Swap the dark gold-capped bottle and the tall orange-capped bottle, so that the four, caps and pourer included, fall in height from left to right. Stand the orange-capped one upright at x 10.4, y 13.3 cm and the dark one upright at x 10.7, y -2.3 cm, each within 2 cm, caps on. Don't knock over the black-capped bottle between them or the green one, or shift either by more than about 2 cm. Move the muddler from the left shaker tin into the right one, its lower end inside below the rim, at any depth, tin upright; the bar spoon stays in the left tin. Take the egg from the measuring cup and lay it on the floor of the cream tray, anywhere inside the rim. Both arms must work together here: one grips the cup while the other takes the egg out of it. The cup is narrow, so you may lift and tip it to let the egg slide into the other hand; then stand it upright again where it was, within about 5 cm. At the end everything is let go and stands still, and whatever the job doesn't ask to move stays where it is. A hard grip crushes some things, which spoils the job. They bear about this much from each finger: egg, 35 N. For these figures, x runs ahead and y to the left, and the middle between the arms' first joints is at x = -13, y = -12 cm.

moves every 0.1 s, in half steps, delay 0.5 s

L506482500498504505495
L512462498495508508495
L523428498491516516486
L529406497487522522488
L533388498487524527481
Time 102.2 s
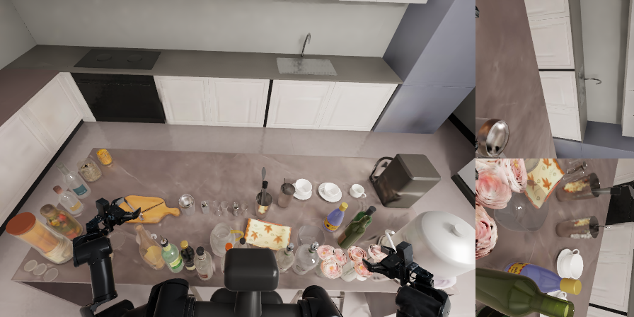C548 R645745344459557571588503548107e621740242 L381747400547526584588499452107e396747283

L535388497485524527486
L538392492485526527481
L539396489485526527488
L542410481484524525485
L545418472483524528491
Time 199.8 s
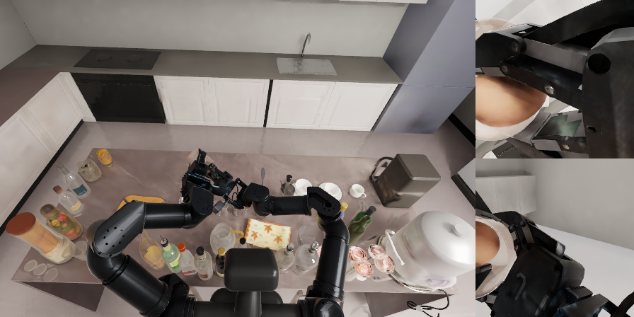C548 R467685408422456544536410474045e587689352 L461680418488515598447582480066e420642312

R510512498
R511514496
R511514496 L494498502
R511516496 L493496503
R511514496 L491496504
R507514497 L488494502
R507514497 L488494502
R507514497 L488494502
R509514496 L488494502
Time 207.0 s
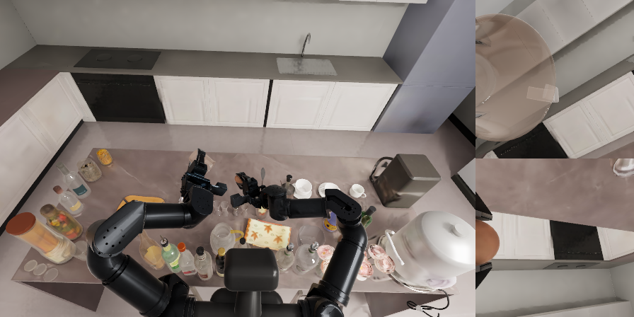C548 R509734427453540579493409542043e602682345 L460679418487515598447582480065e420642312

R562522390443522490490e509478486
R546508405454518492490e506482489
R529500426468514495490e505486490
R516496459482508498490e502490495
R506496487493502498490e501494497
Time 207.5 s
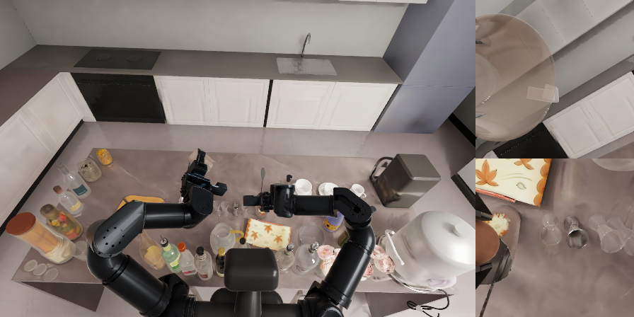C548 R538758403487591539499460592043e604675342 L460679418487515598447582480065e420642312

R501496497
hold
R496496501
R496496501
R496496501
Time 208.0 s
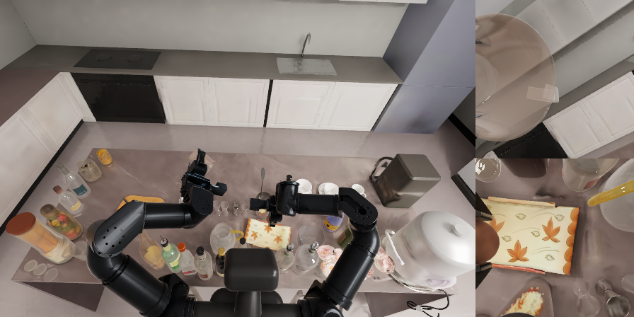C548 R548761384495599509510492599043e606671339 L460679418487515598447582480065e420642312

hold
hold
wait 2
R500524504e498512507
R498588511e488540524
R499662509e476576542
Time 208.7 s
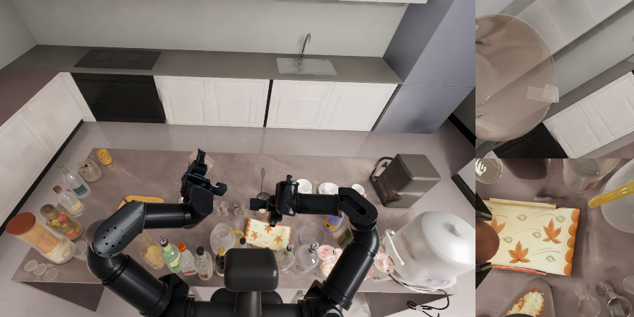C548 R547761384495599509510492599043e605672340 L460679418487515598447582480065e420642312

R505706490493502498490e471600546
R509698473493500498490e471600537
R510642470e481572522
R506568478e491534510
R502520493
R499504498
R501504497
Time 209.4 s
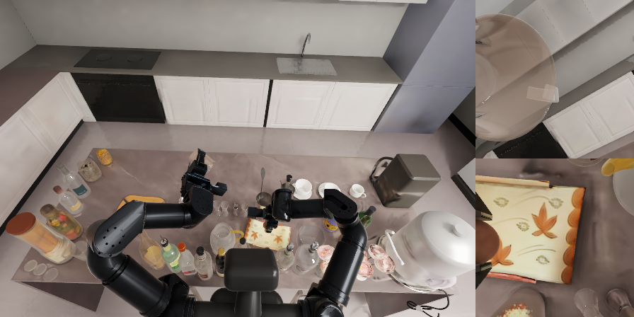C548 R546790387494599511510490599043e601684346 L460679418487515598447582480065e420642312

R501504497
R501504497
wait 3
R499502498
R499506498
R499508498
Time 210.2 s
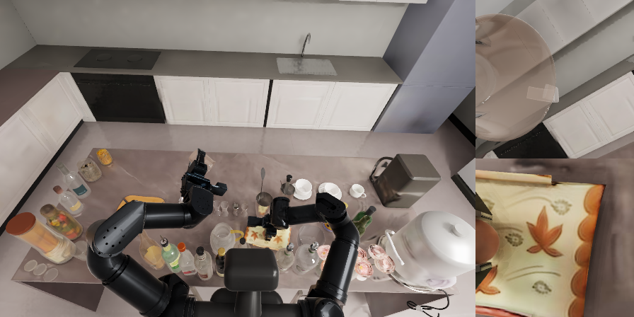C548 R548803384495599509510492599043e599692349 L460679418487515598447582480065e420642312

R500508500
R501506502
R501506502
R501506502
R499508503
R500500500
R500500500
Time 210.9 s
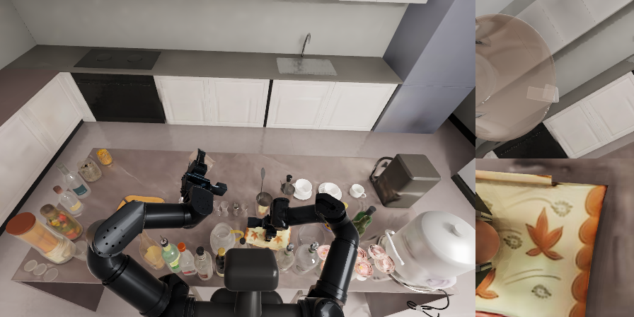C548 R548804384495599509510492599043e599693349 L460679418487515598447582480065e420642312

R500498500
hold
R502498499500500500514
R500496500500500500514
R500496500500500500515
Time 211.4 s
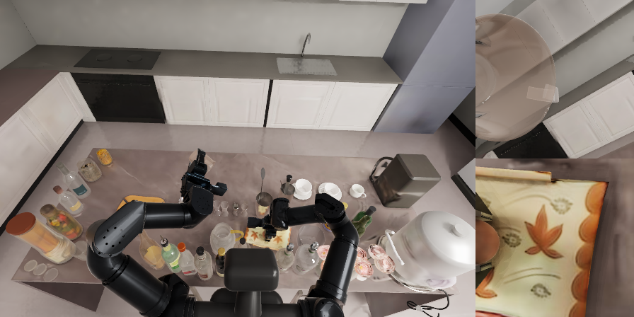C548 R547805384495599509510491599043e598693349 L460679418487515598447582480065e420642312

R501496502500500500507
R502494499
R502494499
R500480500
R500466500
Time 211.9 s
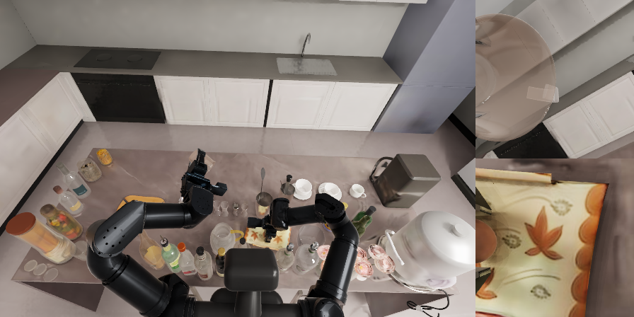C548 R547805384495599509510492599056e598693349 L460679418487515598447582480065e420642312

R500434504
R500412504
R497396510
R497390508
R497390510
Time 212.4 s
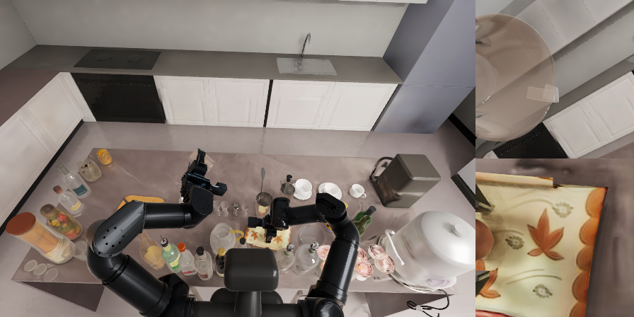C548 R548802384495600508509492599059e599690348 L460679418487515598447582480065e420642312

R497392510
R498414507
R498432507
R499464503
R498484505
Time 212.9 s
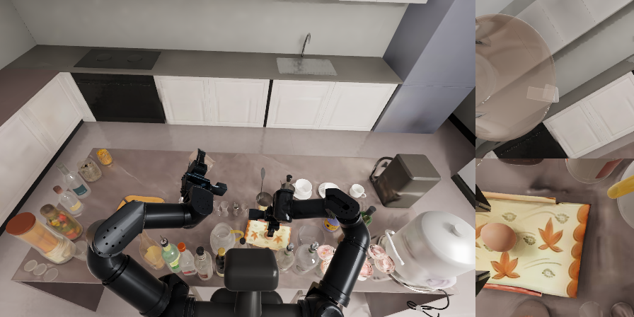C548 R548781383495600507510493599059e602678344 L460679418487515598447582480065e420642312

hold
hold
hold
L487514505495500493490
L475530508493500488490
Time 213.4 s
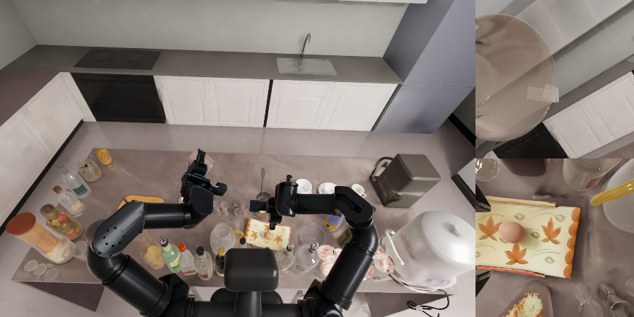C548 R548765384495599509510492599059e603669340 L460679418487515598447582480065e419642312

L458546512491496482490
L454556514488496479490
L453558516487498477490
L450556515487498477490
L448556516487496477490
L448558516487496477490
L465540509492498486490
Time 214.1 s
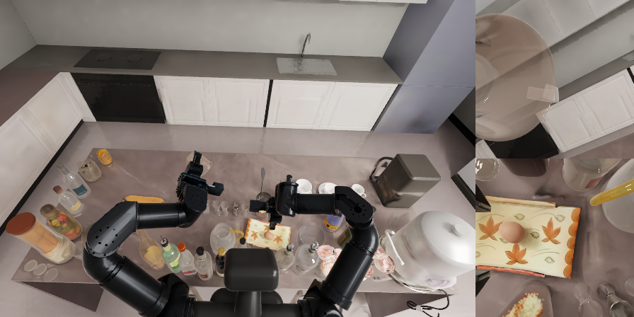C548 R547765384495599509510492599059e603669339 L456686420489521597454586476065e414646312

L463540510492498486490
L460548513490498480490
L446560515487496477490
L463540510490498487490
L463538510492496486490
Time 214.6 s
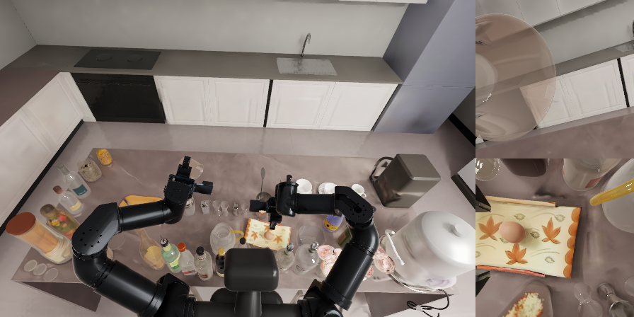C548 R547765384495599509509492599059e603669339 L445699423493534594472589465065e403656311

L460548513490498480490
L448562514487496477490
L463542510490496487490
L464540507490498485490
L461550509489498478490
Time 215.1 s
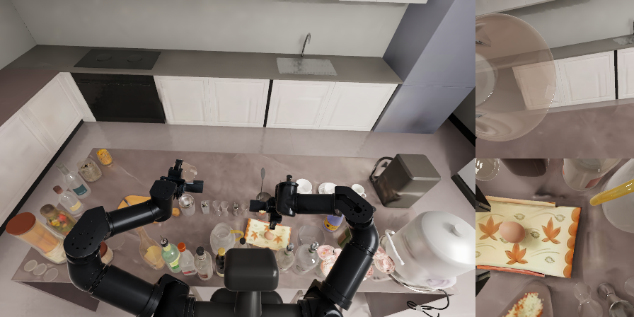C548 R547765384495599509509492599059e603669339 L436710427498542591486590458065e396665309

L443562509487494477490
L449564503484496476490
L448562499486496475490
L453558495487496477490
L454560488487496477490
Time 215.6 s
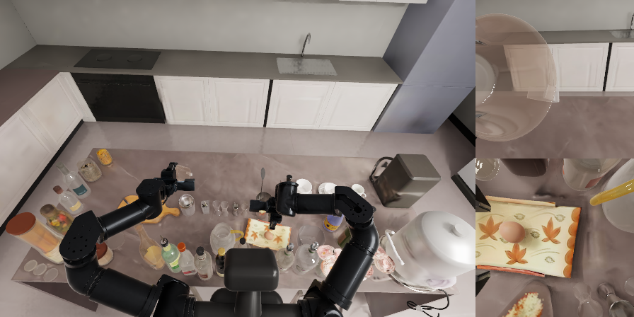C548 R547765384495599509510492599059e603669339 L426722430505551586502586449065e391673308

L455558483486496475490
L459556482487496477490
L461552477487496477490
L462554468486496475490
L464550467487496477490
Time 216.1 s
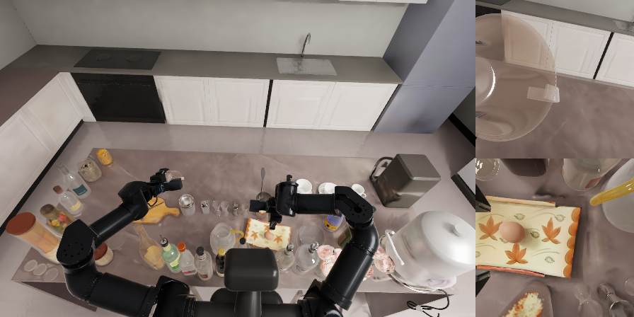C548 R547765384495599509510492599059e603669339 L416737429515559579520577439065e387682305

L468548461487496477490
L470546456487496477490
L470546456487496477490
L475538452489496478490
L476538445489496478490
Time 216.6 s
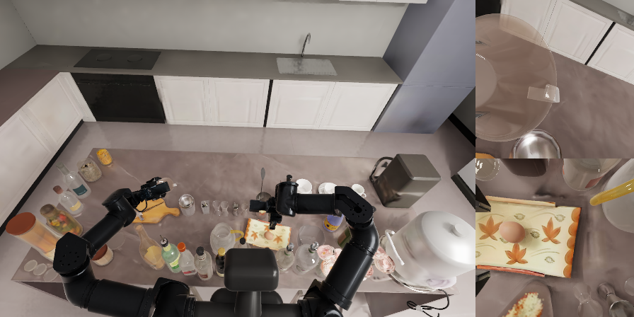C548 R547765384495599509510492599059e603669339 L407748423525564573535564432065e384691301

L478538444489496477490
L486516469496498484490
L485514467496496484490
L485524450491498482490
L480538439489496478490
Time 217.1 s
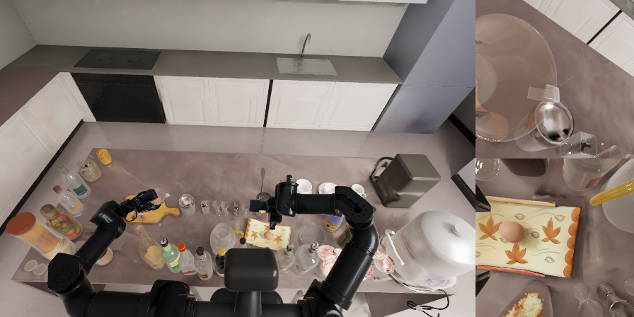C548 R547765384495599509510492599059e603669339 L401760411536567565547547426065e381703292

L485522463494496485490
L485522461492496486490
L484526448491498482490
L479538440488496479490
L485526461492496486490
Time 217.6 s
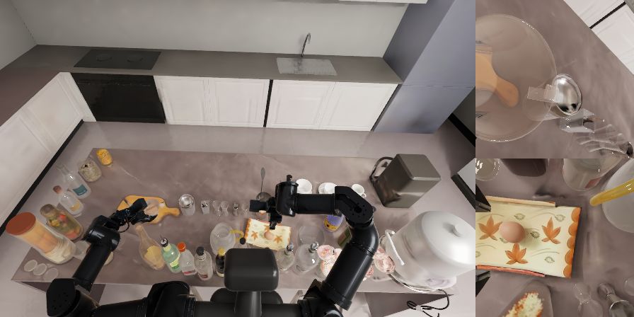C548 R547765384495599509510492599059e603669339 L397768397548565559556530423065e382717281

L486528465493496488490
L486538454492498484490
L480550443490496480490
L489532466493496488490
L493542477495498493490
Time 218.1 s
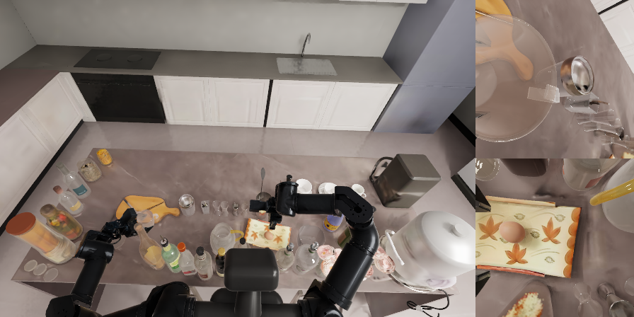C548 R547765384495599509510492599059e603669339 L393775385555563555561515422065e384724274

L496556480497500493490
L495566476495498491490
L498560488496498495490
L499552498
L503546501
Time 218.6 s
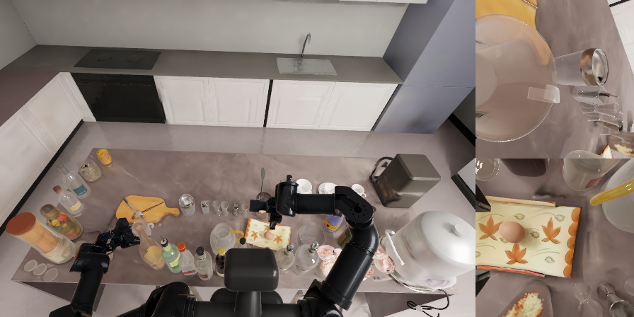C548 R547765384495599509510492599059e603669339 L390784376561559553563504422065e386729270

L503536501
L501528504
L501524502
L503520501
L503514501
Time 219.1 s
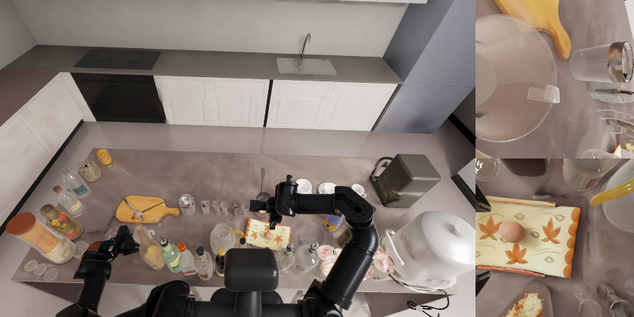C548 R547765384495599509510492599059e603669339 L389798373563558552564500423065e388733273

L503512501
L503514501
L502518499
L502516499
L504510499
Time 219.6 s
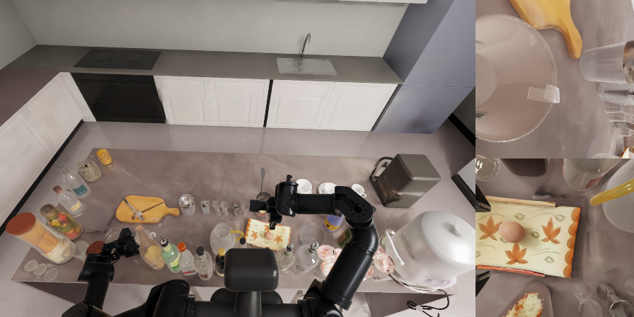C548 R547765384495599509510492599059e603669339 L389804373563558552564500423065e390737275

L504508499
L503508497
L503508497
L503508497
L502506495
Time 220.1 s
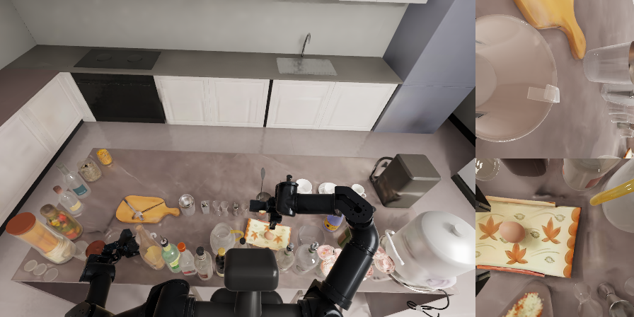C548 R547765384495599509510492599059e603669339 L389806374563558552564500423065e391739276

L502506495
L502506495
L502506495498500501531
L502506495497500499531
L501504497499500498526
L501500502502500499509
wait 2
